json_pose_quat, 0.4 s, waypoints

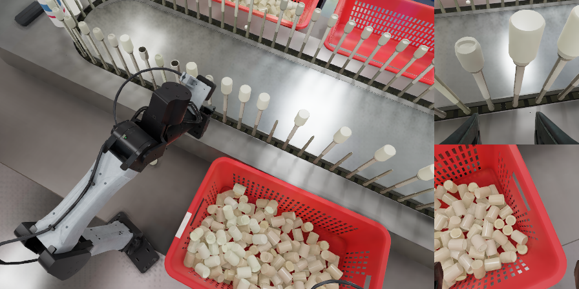R 274 -279 307, 50 1 -87, -1 -100 -2, 98. L 379 290 334, 80 18 -57, 21 -98 -1, 42. Camera 157 14 937, 27 27 -92, 72 -69 0
{"right": {"position": [0.274, -0.279, 0.307], "rotation": [0.009, -0.966, 0.009, -0.258], "gripper": 0.098}, "left": {"position": [0.379, 0.290, 0.334], "rotation": [0.053, -0.881, -0.093, -0.462], "gripper": 0.042}}

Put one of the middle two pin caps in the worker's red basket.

{"right": {"position": [0.274, -0.279, 0.308]}, "left": {"position": [0.394, 0.278, 0.345], "rotation": [0.062, -0.872, -0.104, -0.474], "gripper": 0.043}}
